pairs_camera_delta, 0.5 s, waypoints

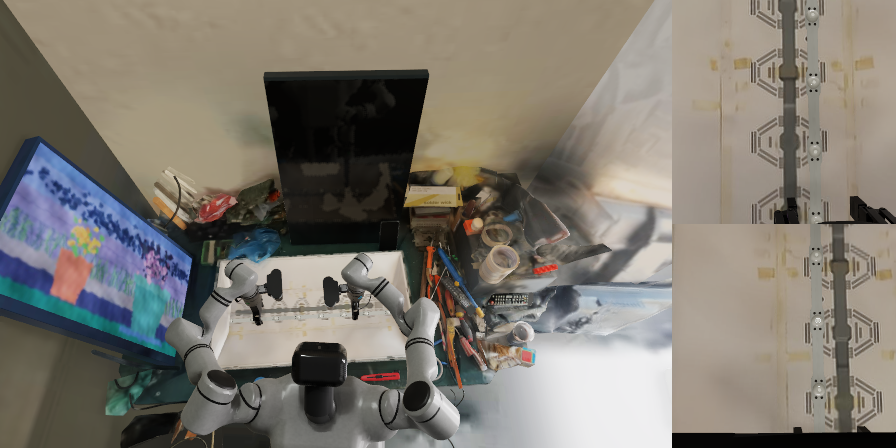R 63 299 1333, 0 54 84, -6 -84 54, 54. L -267 314 1324, 0 54 84, 5 84 -53, 54. Camera 1371, 0 -54 -84

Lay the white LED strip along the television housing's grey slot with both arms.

R: position x=+5 y=+27 z=+40 rotation rx=-0.1 ry=+0.3 rz=+0.4 grip=-32 | L: position x=+5 y=+27 z=+39 rotation rx=+0.0 ry=-0.2 rz=-0.4 grip=-33
